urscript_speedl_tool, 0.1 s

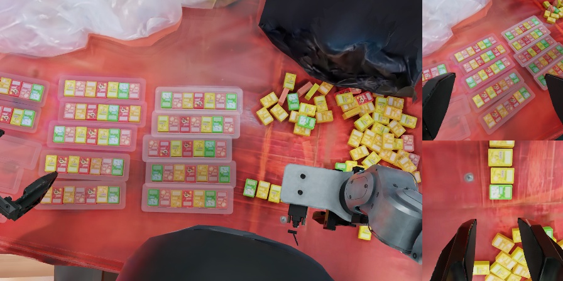R 155 745 79, -23 97 5, 23 0 97, 35. L -225 618 119, 51 59 62, 79 -5 -61, 82. Camera 799, 0 98 22, 100 0 0

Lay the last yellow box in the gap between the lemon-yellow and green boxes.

speedl(in_tool([-0.031, -0.005, -0.024, 0.00, 0.00, 0.00]), a=5) # right
rq_move(143) # right
speedl(in_tool([0.000, 0.000, 0.000, 0.00, 0.00, 0.00]), a=5) # left
rq_move(0) # left
